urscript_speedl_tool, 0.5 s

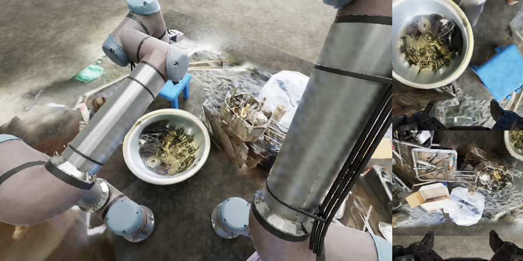R 410 253 381, 27 87 41, -83 0 56, 88. L -92 544 595, 14 97 20, -42 -12 90, 87. Camera 974, 1 85 52, 100 -1 0

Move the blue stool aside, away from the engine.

speedl(in_tool([0.000, 0.000, 0.000, 0.00, 0.00, 0.00]), a=5) # right
rq_move(0) # right
speedl(in_tool([0.071, 0.233, 0.119, 0.25, 0.02, 0.58]), a=5) # left
rq_move(0) # left
